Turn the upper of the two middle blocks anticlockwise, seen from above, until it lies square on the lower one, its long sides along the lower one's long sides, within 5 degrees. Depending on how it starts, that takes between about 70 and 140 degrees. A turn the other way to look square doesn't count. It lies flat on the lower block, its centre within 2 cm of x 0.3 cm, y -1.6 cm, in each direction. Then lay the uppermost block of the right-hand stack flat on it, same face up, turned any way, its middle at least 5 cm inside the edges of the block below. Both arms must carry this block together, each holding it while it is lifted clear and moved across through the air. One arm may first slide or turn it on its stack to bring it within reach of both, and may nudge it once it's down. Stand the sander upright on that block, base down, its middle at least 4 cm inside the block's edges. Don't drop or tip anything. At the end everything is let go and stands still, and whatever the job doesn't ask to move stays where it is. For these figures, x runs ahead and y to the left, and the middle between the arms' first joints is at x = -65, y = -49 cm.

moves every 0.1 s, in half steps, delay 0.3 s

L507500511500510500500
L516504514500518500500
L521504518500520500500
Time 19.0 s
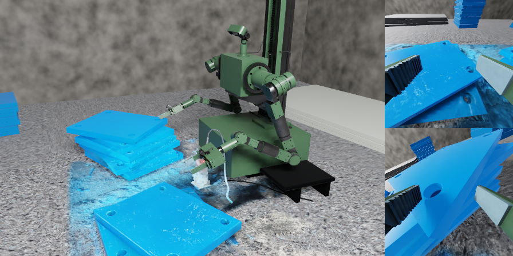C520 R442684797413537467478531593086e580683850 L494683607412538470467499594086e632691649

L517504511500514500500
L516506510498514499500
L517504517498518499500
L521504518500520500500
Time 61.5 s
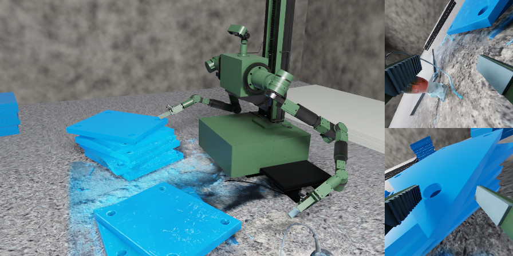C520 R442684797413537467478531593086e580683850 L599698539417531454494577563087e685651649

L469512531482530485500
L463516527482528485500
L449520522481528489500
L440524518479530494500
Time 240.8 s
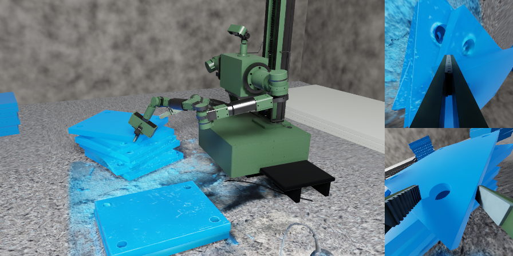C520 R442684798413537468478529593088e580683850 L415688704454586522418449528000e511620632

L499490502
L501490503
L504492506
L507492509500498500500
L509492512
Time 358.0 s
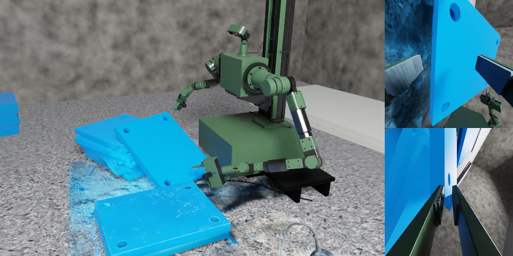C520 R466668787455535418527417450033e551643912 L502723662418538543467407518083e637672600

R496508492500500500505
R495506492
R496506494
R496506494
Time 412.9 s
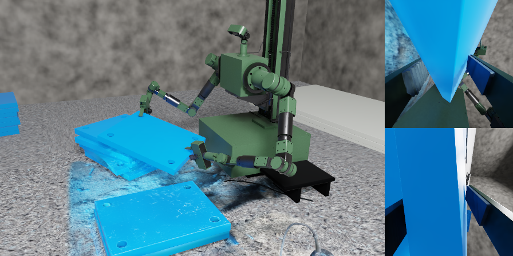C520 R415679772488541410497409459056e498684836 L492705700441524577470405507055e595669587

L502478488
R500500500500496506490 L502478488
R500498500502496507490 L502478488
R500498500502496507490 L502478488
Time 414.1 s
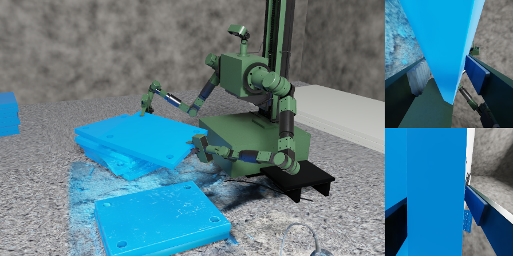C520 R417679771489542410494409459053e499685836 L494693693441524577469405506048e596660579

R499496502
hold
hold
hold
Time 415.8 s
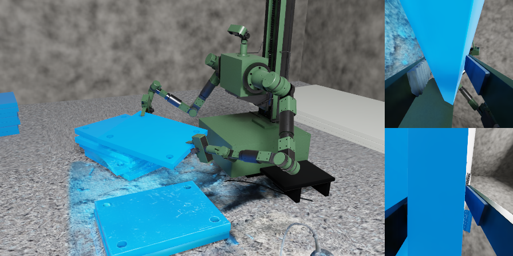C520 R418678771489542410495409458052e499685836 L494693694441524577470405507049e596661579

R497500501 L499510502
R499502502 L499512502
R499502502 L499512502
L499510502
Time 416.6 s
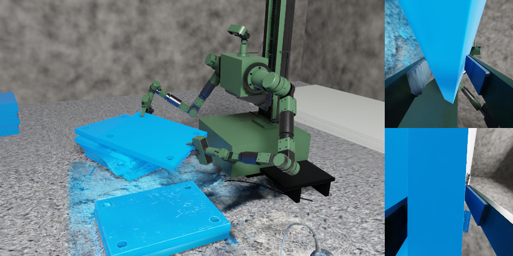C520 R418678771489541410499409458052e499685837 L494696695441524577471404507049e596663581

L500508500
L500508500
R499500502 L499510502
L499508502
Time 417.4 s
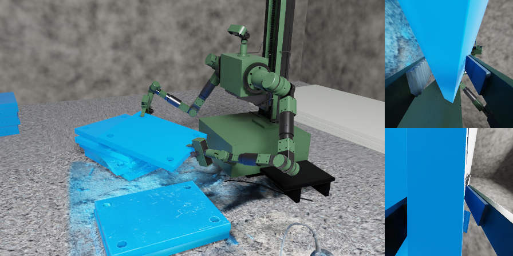C520 R417679771489541410500409458053e499685837 L494699695441524577472404508050e597664583

L500508500
R497502501 L499508502
L499508502
L500506500504498495490
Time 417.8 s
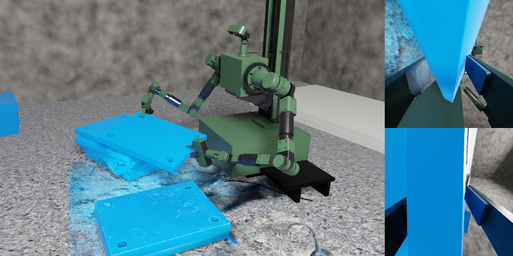C520 R417679771489541410500409458053e499685837 L494700696441524577473404508050e597665583

L498504499504498495490
hold
hold
hold
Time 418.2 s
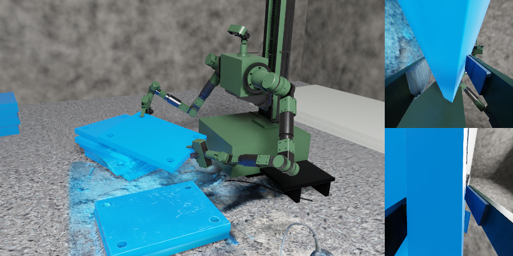C520 R417680771489541410500409458054e499685837 L494701696441523577473404509050e597666584

hold
L500502500502498494504
hold
L500502500504498495490
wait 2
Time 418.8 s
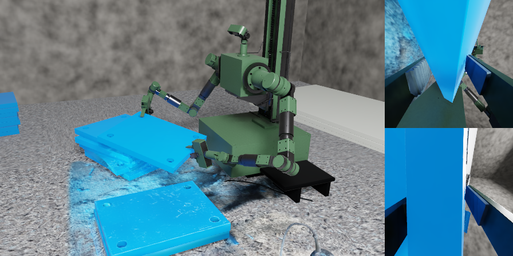C520 R417679771489541410500409459054e499685837 L494702696441524577471405508051e597666584

hold
L500500500501500498508
hold
R497502501 L497500501500500500514
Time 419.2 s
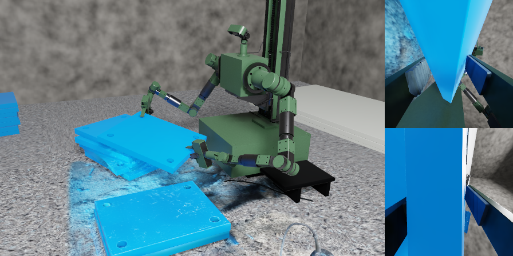C520 R417679771489541410500409458054e499685837 L494702696441524577471405507051e597666584

L497500501500500500496
L500502500500500500492
L500500500500500500495
L497498501
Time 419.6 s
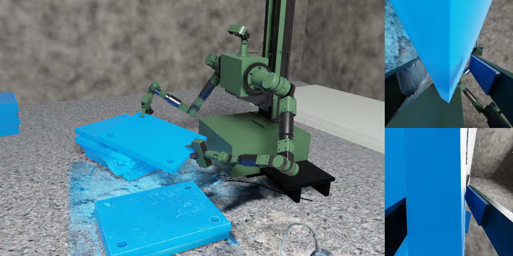C520 R417680771490541410498409459055e499685837 L493702696441524577470405507060e596666584

hold
R499502502 L497500501500500500504
hold
L497500501
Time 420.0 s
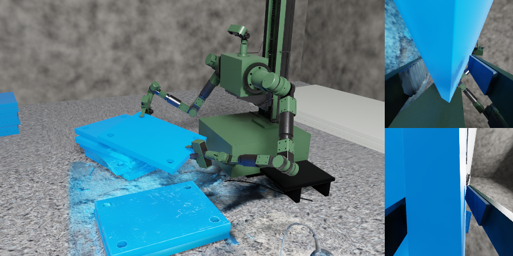C520 R417680771489541410499409459055e499685837 L493702696441524577471405507059e596666584

R498502499
L497500501
hold
L499500502500500500514
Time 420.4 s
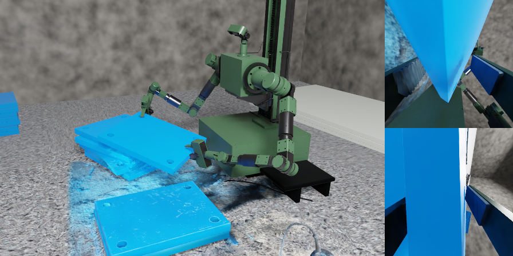C520 R417680771489541410499409459055e499685837 L493702696441524577471405508067e596666584

R497502501 L497498501
L497500501500500500495
L497502501500500500490
hold
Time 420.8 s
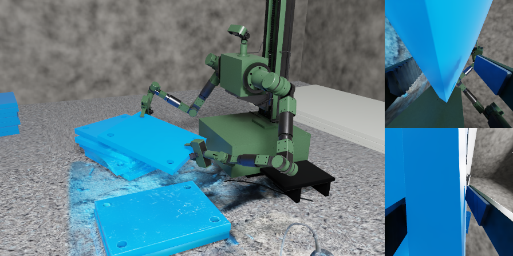C520 R417680771489541409499409459055e499685837 L492701697441524577471404507083e596666585

L497500501
L497500503
hold
R497504501 L497498501500500500514
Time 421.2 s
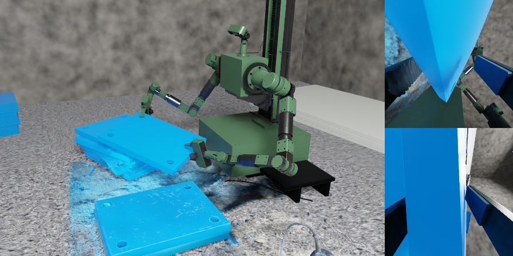C520 R417680771490541409499409459055e499685837 L492702697441524577471405507079e595666585

R500504500 L497498501
hold
L499502502500500500494
L499500502500500500493
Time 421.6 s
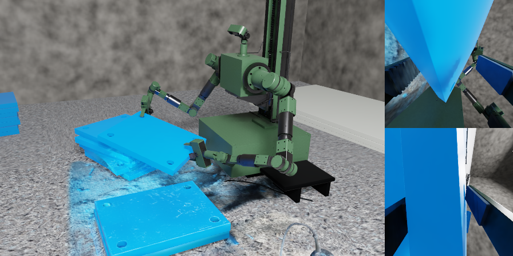C520 R417679771489541409498409459055e499685837 L492702697441524577471405507089e595666585

L500500500497500501494
L498500499499500502505
R497504501
R497504501
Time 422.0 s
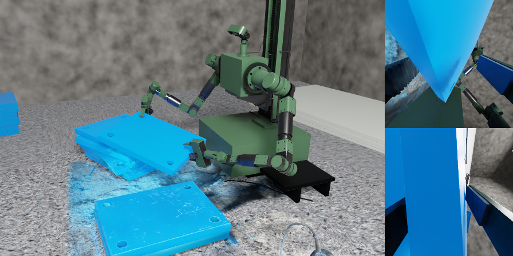C520 R417679771489541409498409459055e499685837 L492702697441524577471405507087e595666585

hold
hold
hold
hold
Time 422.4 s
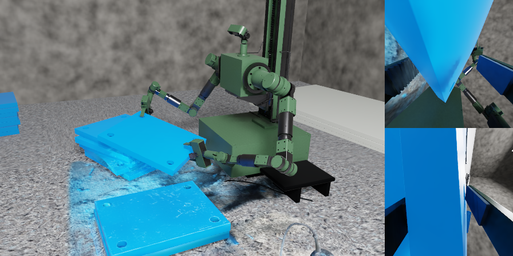C520 R417679771489541409498409459055e499685837 L492702697441523577471405507087e595667585

R500504500 L499502502
R499506502 L499504502
R497508501 L497504501
R497508501 L497504501
R497508501 L497504501498500499507
R497508501 L500506500
R497510501 L500506500
R497510501 L498506499
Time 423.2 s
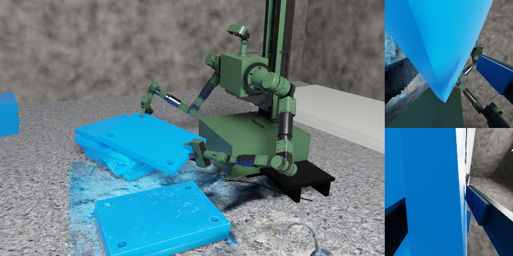C520 R417679771489540409498409460055e499685837 L492702698441523577471404507086e595667585

R497508501 L498508499497500501509
R497510501 L498510499
R497510501 L498510499498500499514
R497510501 L498510499
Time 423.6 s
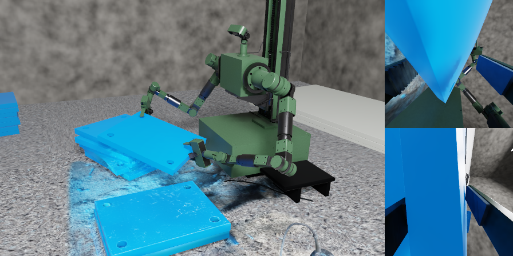C520 R417680772489540409497408460055e499685837 L491701698441523578471404506086e594667585

R497510501 L498510499
R497510501 L500510500
R497510501 L501508498
R497510501 L499508497
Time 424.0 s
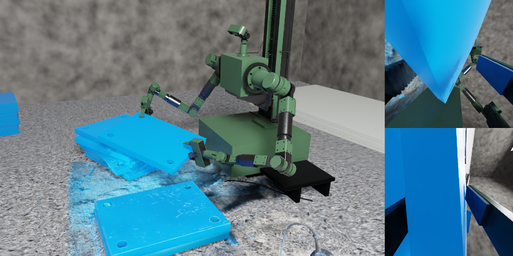C520 R417680772489540409497408460055e499685837 L491701698441522578472404506086e594667586

R497508501 L499508497
R497508501 L499508497
R497508501 L498506499
R498508499 L500504500
R497508501
R497508501
R497508501
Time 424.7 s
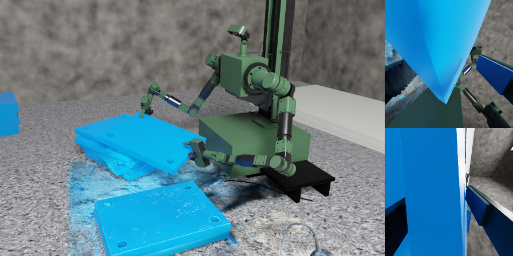C520 R416680772489540409497408461055e500685837 L491701698441522578472404506086e594667585

R499508502
R497506501
R497506501
R497508501
R497508501
R497508501
R499508502 L502500494
R499508502 L505500491
R497506501 L511498487
R497506501 L516498480
R497508501 L512498485
R497508501 L511498483
R499508502 L512498479
R499508502 L513498475
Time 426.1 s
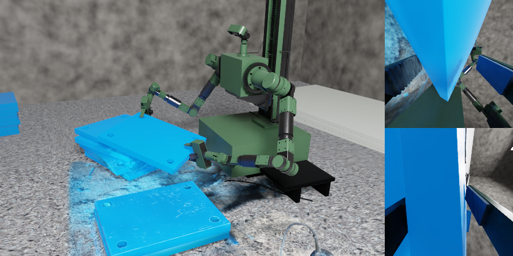C520 R416680772489540409497408461055e500685837 L493702695441523577472404507086e597665584

R497506501 L509498482
R497506501 L503496480
R497508501 L499496474498498499500
R497508501 L498496471496498499500
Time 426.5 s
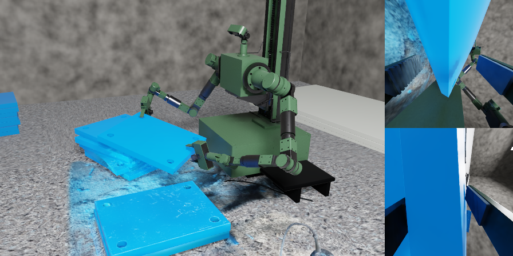C520 R416680772489540409497408461055e500685837 L495702691441523577472404507086e599663581

R497506501 L498494471497498497500
R497506501 L497494480
R499508502 L494494481498498499500
R499508502 L494494476
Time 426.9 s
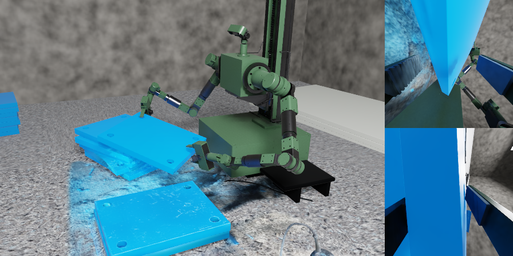C520 R416680772489539409497408461055e500685837 L495700686441524577471404508086e601660578

R497506501 L493496472496498499500
R497508501 L491494471
R497508501 L493494478498498499500
R497506501 L493496478496494499500
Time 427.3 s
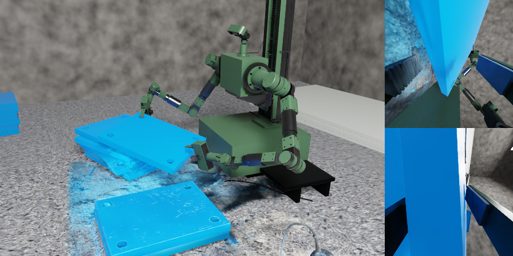C520 R416680772489540409497408461055e500685837 L494699680440526575470405509086e601656575

R499506502 L490498475496490499500
R499508502 L488498474496490499500
R497508501 L490498475496490499500
R498508499 L494498483498494499500
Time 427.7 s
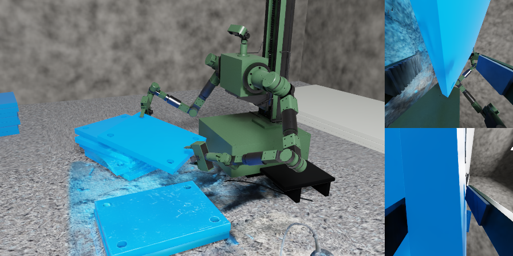C520 R416680772489540409497408461055e500685837 L492698675437528572469405510086e602654574

R497508501 L494502483497492501500
R497508501 L489502477496488501500
R497506501 L488502474494488500500
R499506502 L487502476494488500500
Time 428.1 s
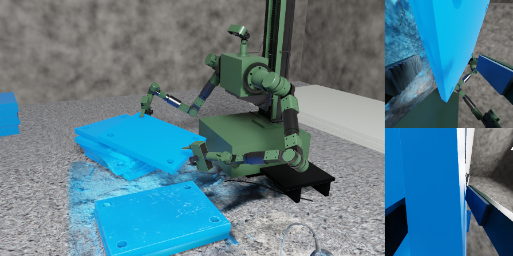C520 R416680772489540409497408461055e500685837 L490698671432530567468406510086e605655574

R499508502 L492500486498492499500
R497508501 L494502487498490499500
R497508501 L489502479496486501500
R497508501 L489502479496484501500
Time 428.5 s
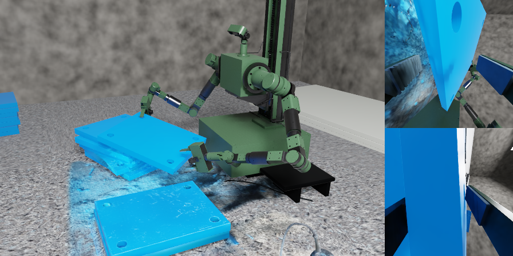C520 R416680772489540409497408460055e500685837 L488699666427533560467406511086e609657576

R497506501 L493502485496488501500
R499506502 L494502487496490501500
R499508502 L490502486496488501500
R497508501 L492502486496486501500
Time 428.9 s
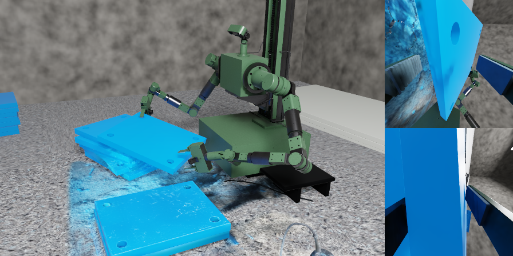C520 R416680772489540409497408461055e500685837 L485699662422534552466406511086e612661580

R497508501 L493502489496488501500
R497508501 L493502491496488501500
R497506501 L493500491496490501500
R499506502 L495500492497490501500
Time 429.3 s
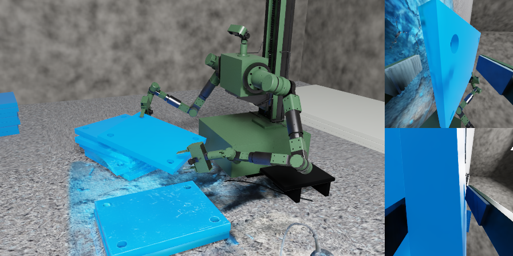C520 R416680772489540409497408461055e500685837 L483699659417536543466407511086e615665584

R499508502 L495502492497492501500
R497508501 L496502494497492501500
R498508499 L495500492496492501500
R497508501 L497502497e498504506
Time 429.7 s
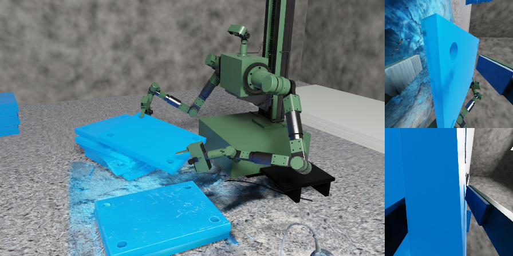C520 R416680772489540409497408461055e500685837 L482699657414536536466407512086e617669589

R497506501 L497502497498494499500
R499506502 L494500493497492501500
R499508502 L493500495497490501500
R497508501 L493502495497490501500
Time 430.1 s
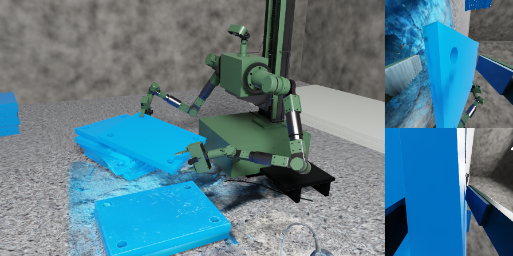C520 R416680772489540409497408461055e500685837 L480699655412537530466407513086e618672592

R497508501 L497502497497494501500
R497508501 L497500497497492501500
R497506501 L493502495497490501500
R499506502 L494502500497492501500
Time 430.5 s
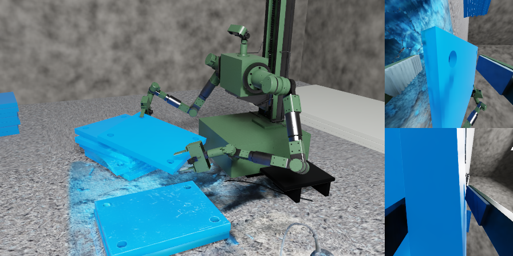C520 R416680772489540409497408461055e500685837 L479699655410536525466407513086e618675597

R499508502 L496502499
R497508501 L498502499500496500500
R497508501
R497506501
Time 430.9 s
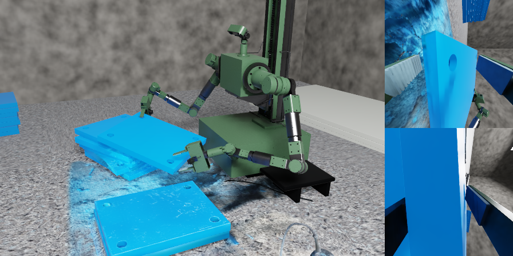C520 R416680772489540409497408460055e500685837 L478699654409536519466407513086e619678601

R497506501
R499508502
R499508502
R497508501
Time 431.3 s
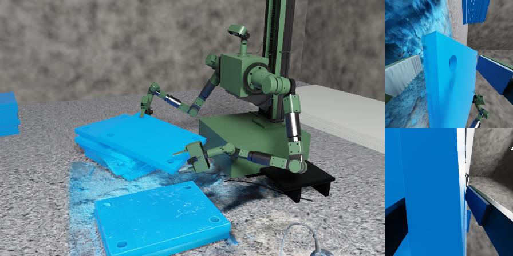C520 R416680772489540409497408461055e500685837 L478699654408536518466407512086e619679602

R497508501
R497506501
R497506501
R499508502
R499508502
R497506501
R497508501
R497508501 L500506500500498500500
R499508502 L498512499
R499506502 L497514501501498498500
R497506501 L498514499501496498500
R498508499 L493510502
R497508501 L489508502
R499508502 L482506502
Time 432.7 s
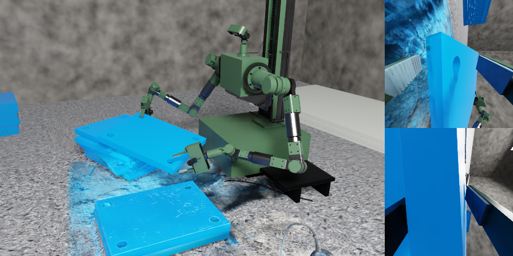C520 R416680772489540409497408461055e500685837 L478702654408536516465407511086e619680604

R499508502 L480508503
R497506501 L484506503
R497506501 L484504503
R499508502 L482504502
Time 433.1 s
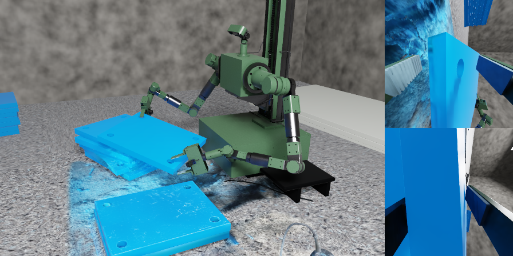C520 R416680772489540409497408461055e500685837 L475704653408537515465407511086e617681606

R497508501 L483504505
R497508501 L486504503
R499508502 L487504502
R499506502 L489504502
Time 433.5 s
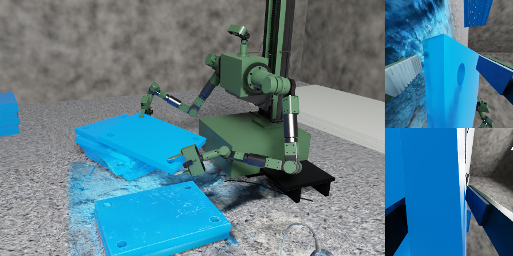C520 R416680772489540409497408461055e500685837 L471705654408537514465407511086e614682607

R497506501 L489504502
R497508501 L489504502
R497508501 L491502501
R499508502 L495500502
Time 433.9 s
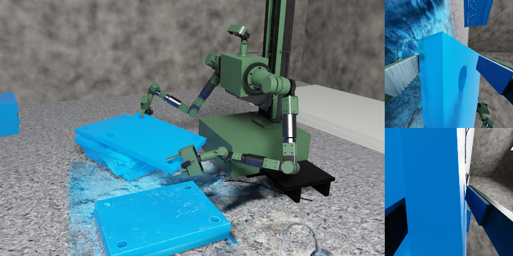C520 R416680772489540409497408461055e500685837 L469706654408537514465407511086e612683608

R499508502 L493502502
R497506501 L491502501
R498506499 L491502501
R497508501 L493502502
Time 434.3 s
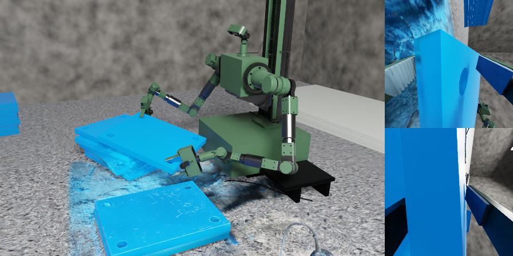C520 R416680772489540409497408461055e500685837 L467707654408537514465407511086e610683608

R499508502 L493502502
R499508502 L491500501
R497508501 L491500501
R497506501 L491500501
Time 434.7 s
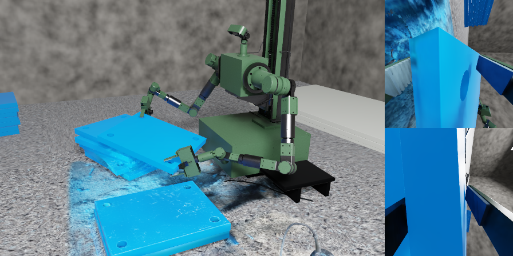C520 R416680772489540409497408461055e500685837 L466707654408537514465407511086e609684609

R499506502 L493502502
R499508502 L495500502
R497508501
R497508501
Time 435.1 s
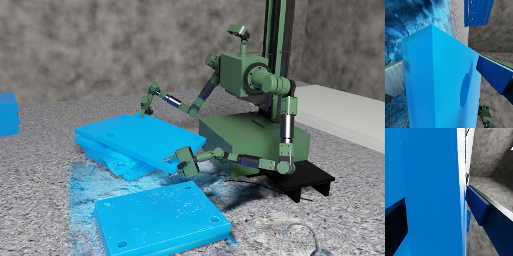C520 R416680772489540409497408461055e500685837 L464708655408537514465407511086e607684609

R497508501
R499506502
R499506502
R497508501
R498508499
R500508500
R499508502
R497508501
R497506501
R499506502
R497508501
R497508501 L500502500500500500492
R499508502 L500502500500500500492
R499506502 L500502500500500500490
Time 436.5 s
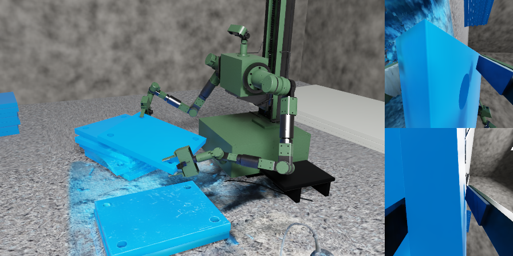C520 R416680772489540409497408460055e500685837 L464707655408536515465407511086e607684609

R497506501 L500502500500500500492
R497508501 L500502500500500500487
R499508502 L500502500500500500488
R499508502 L500500500500500500489
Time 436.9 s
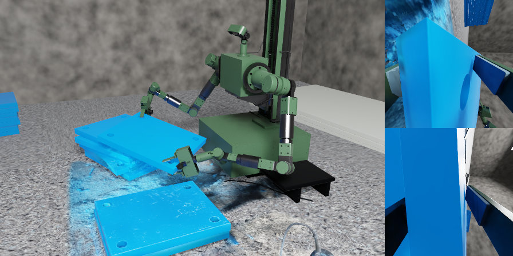C520 R416680772489540409497408460055e500685837 L464708655408537515465407511074e607684609

R497508501 L500500500500500500489
R497508501
R497508501
R499506502
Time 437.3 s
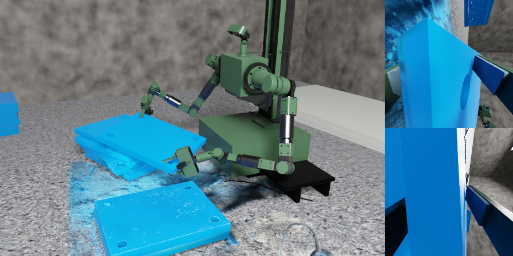C520 R416680772489540409497408460055e500685837 L464708655408536515465407511074e607684609

R499506502
R497508501
R497508501
R499508502
R499508502
R497508501
R497506501
R499506502
R500508500
R497508501
R497508501
R499508502
R499508502
R497508501
R497508501
R499508502
R499504502
R497502501
R498500499
R500498500
R499500502501498503514
R499500502
R499502502504496508500
R503502497502494511494
R504500501500494511494
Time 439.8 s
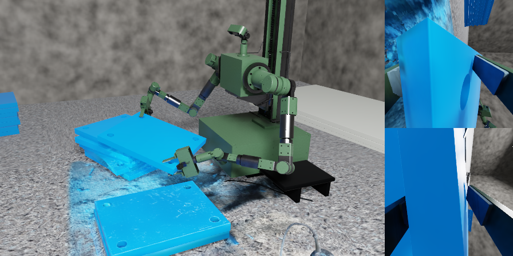C520 R415681773488541409491409460070e499685837 L464708655408536515465407511074e607684610

R505498508503494510500
R505496515503494510500
R505492521500494511500
R505494515500494511500
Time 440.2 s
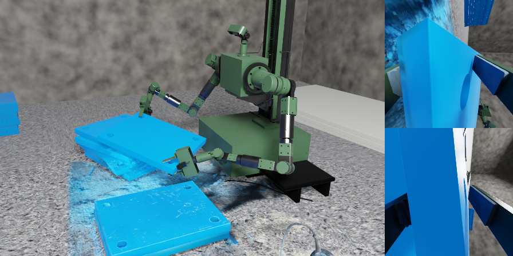C520 R415680773488541410491409460065e499685837 L464708655408536515465407511074e607684610

R505496515502494511500
R507494522502494511500
R508492524503494510500
R506494517503494510500
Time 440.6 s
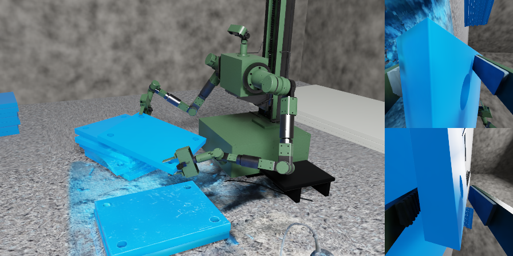C520 R415678777487541409492409460065e499684840 L464708655408536515465407511074e607684610

R505492517500494511500
R506488519500494511500
R505486521502494511500
R505486521502492511500
